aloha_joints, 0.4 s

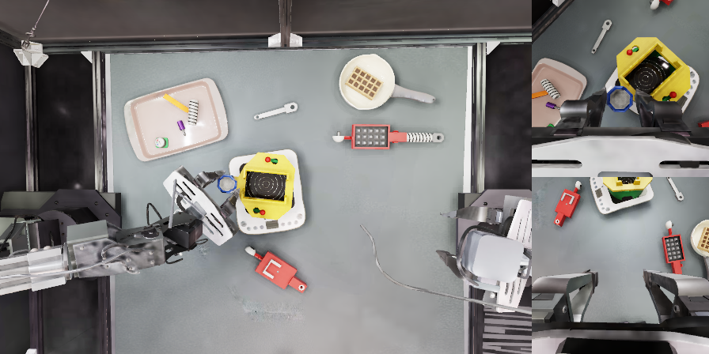R joints -9 -48 45 -1 62 1, 42 -254 236, 8 51 -86, 99 -17 -1, 53. L joints 7 -5 36 31 38 124, 115 112 137, 37 -34 -87, -75 -66 -6, 35. Camera 149 -1 773, -3 6 -100, 0 -100 -6
[0.116, -0.082, 0.627, 0.540, 0.671, 2.165, 0.63, -0.150, -0.842, 0.787, -0.021, 1.088, 0.026, 0.96]

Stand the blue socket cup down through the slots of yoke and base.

[0.108, -0.063, 0.638, 0.573, 0.658, 2.121, 0.00, -0.150, -0.842, 0.787, -0.021, 1.088, 0.026, 0.99]
